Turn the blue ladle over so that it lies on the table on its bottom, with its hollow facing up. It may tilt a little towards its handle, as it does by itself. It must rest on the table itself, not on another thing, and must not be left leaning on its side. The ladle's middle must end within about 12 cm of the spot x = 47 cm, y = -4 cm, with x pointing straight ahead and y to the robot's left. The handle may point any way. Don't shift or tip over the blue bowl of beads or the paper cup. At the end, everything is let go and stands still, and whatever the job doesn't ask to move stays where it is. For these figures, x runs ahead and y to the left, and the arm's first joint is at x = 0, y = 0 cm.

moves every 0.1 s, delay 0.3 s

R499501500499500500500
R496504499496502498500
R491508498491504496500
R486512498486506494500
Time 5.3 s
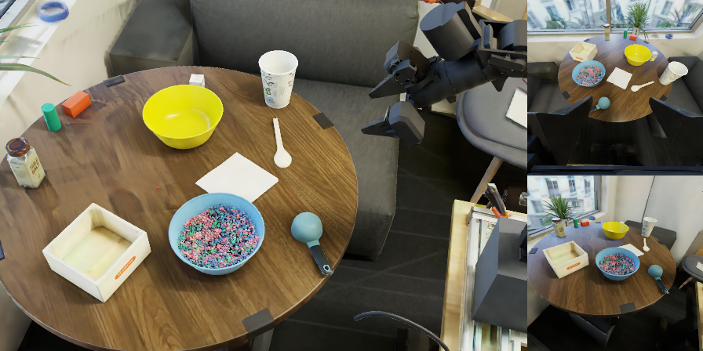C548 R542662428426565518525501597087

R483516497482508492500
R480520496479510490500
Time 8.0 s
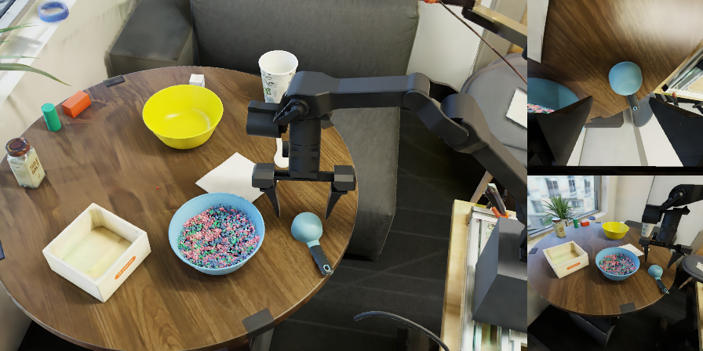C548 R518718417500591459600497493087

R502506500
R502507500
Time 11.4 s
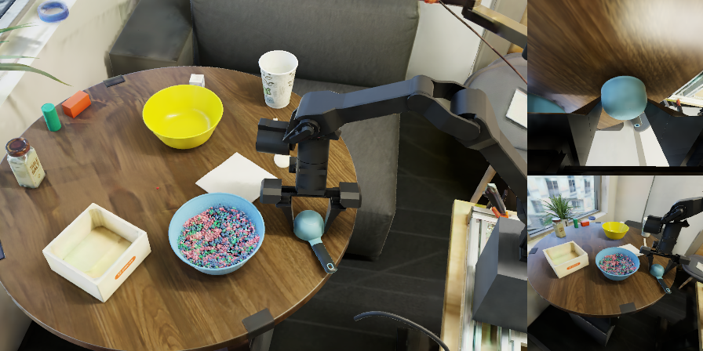C548 R520725415493592462600506495055

R498486504508496520490
R498486505508496520490
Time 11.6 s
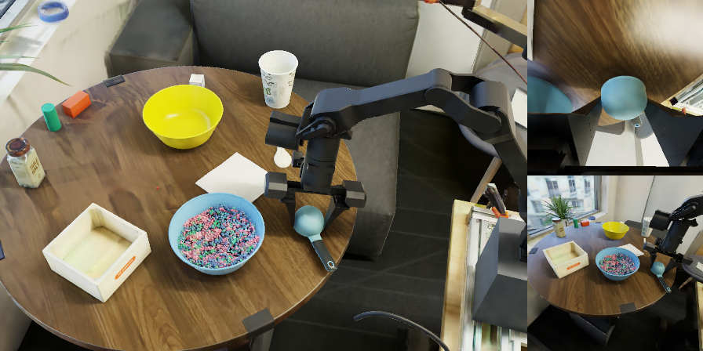C548 R520722416481592466598519499055

R498487505508496519490
R498487504509497519490
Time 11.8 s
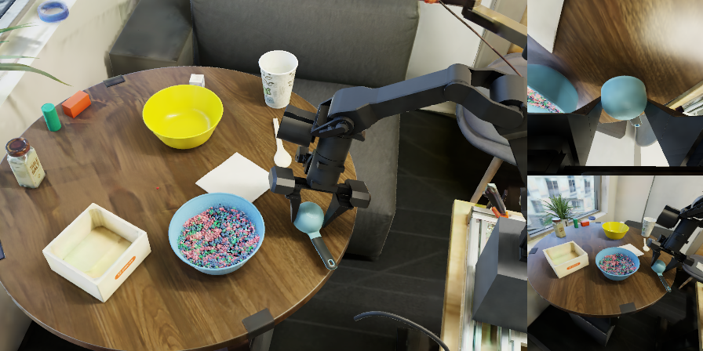C548 R519719417467590471593536504055

R498486504509497519490
R499487505509497519490
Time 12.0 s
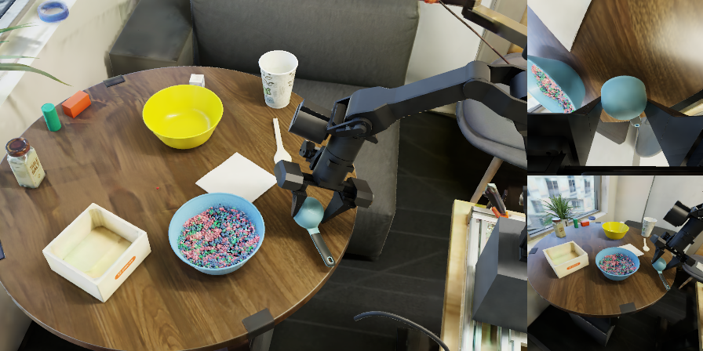C548 R519718417459587474589545507055

R499488505509497518490
R498488505509497519490
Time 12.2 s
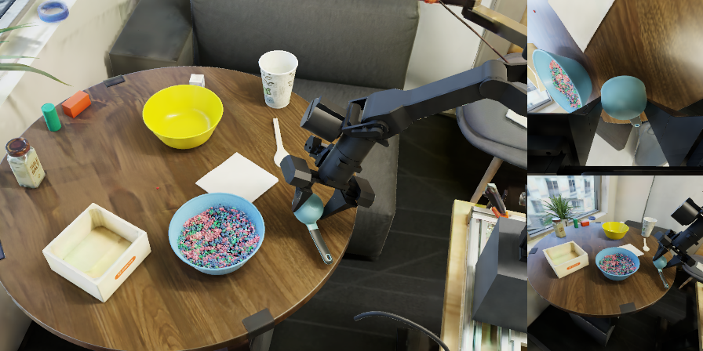C548 R519715418445581479581558513055

R498488505510497519490
R498488505510498519490
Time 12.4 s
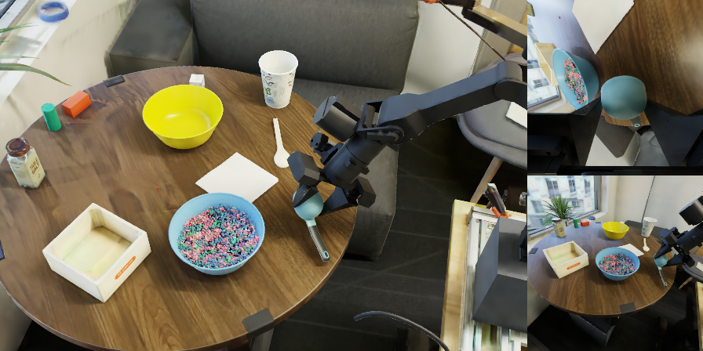C548 R519712420436575483572566519055

R499488505510499518490
R500489504510499518490
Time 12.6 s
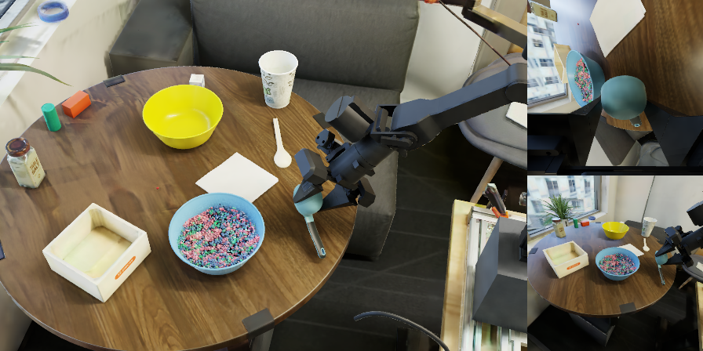C548 R518710421427567486563574525055

R499489505510499519490
R499490505510499519490
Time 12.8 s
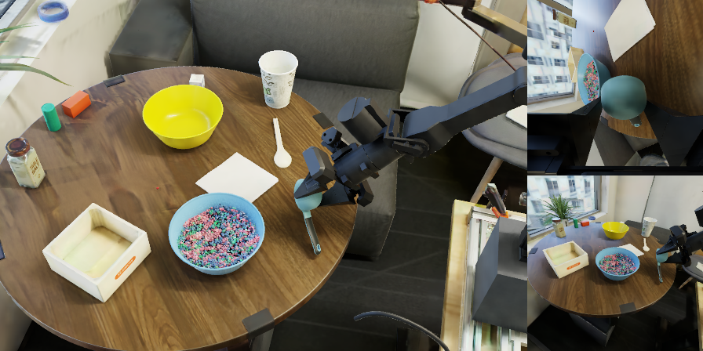C548 R518709421421560489555578529055

R499490505511499518490
R499491505511500518490
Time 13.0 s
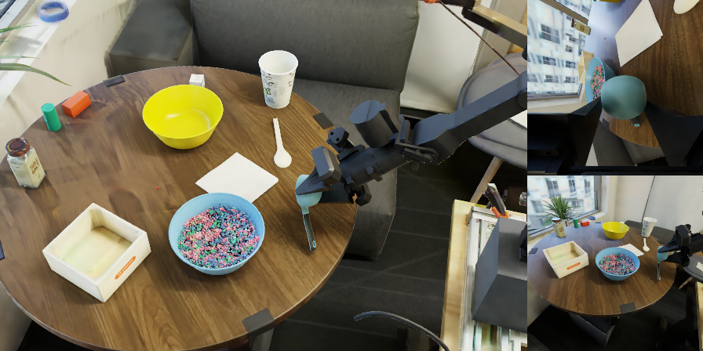C548 R518707422414550492545582535055

R499492504510500518490
R500492503510501518490
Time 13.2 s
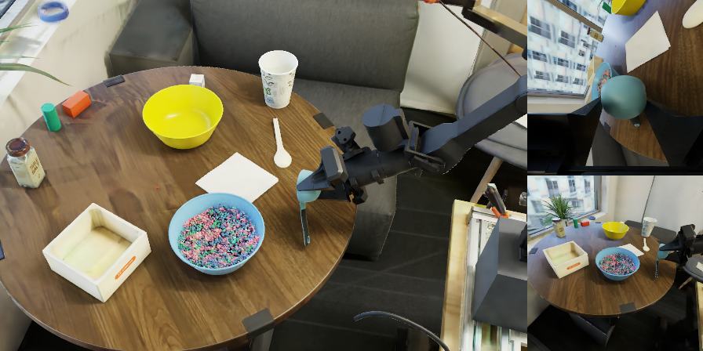C548 R517705423407537495531585543055

R500493503511501518490
R500494502511501518490
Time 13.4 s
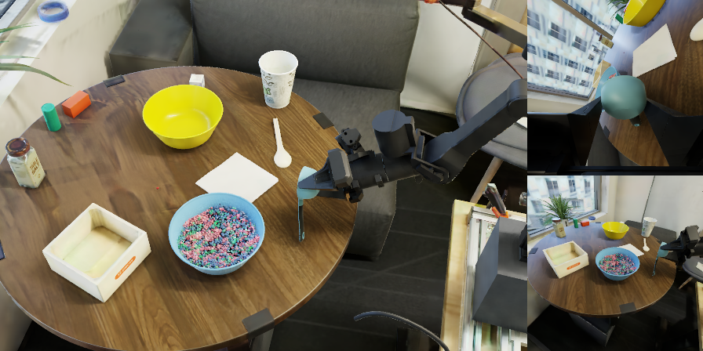C548 R517704424403525498521585549055

R500495501523499511490
R500498500536499503490
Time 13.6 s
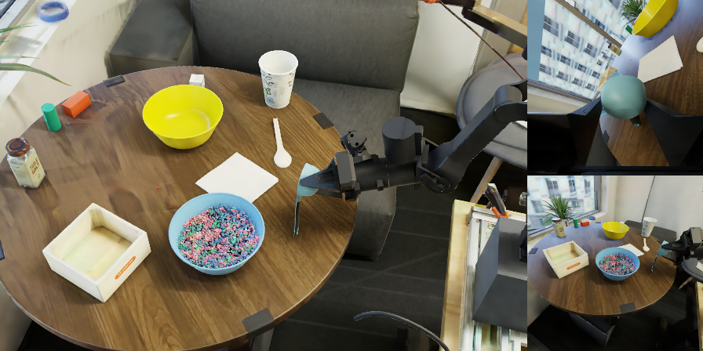C548 R517703425401516500513583553055

R499499500543499500490
R500499500543498500490
